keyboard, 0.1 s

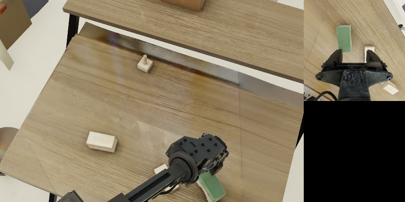R 96 750 215, -1 100 0, -89 0 -46, 53. Camera 847, 0 89 45, 100 0 0

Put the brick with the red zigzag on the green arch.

> a13 f4 w3
